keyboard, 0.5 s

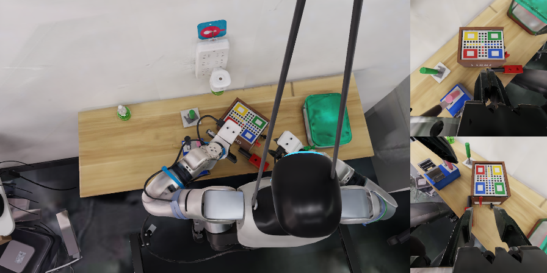R 211 1095 274, -62 65 45, 59 1 81, 33. L 79 1085 294, 43 75 51, 78 -2 -62, 0. Camera 1220, 0 96 27, 100 0 0

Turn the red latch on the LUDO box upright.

R> f2 w1 L> d1 f1
